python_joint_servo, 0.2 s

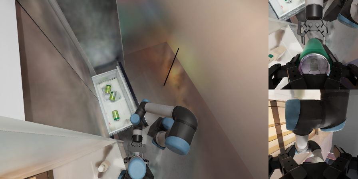R joints -185 -92 141 -34 -26 -13, 148 93 472, -34 94 11, -94 -34 0, 85. L joints -265 -132 107 -65 -90 -15, 149 92 647, 0 0 -100, -94 -34 0, 59. Camera 200 10 1546, 16 -35 -92, -91 -42 0
right.servo_j([-3.237, -1.612, 2.455, -0.598, -0.456, -0.221])
right.gripper.move(0.085)
left.servo_j([-4.618, -2.303, 1.863, -1.131, -1.571, -0.255])
left.gripper.move(0.059)

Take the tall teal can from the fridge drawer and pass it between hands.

left.servo_j([-4.618, -2.299, 1.846, -1.121, -1.571, -0.256])
left.gripper.move(0.019)
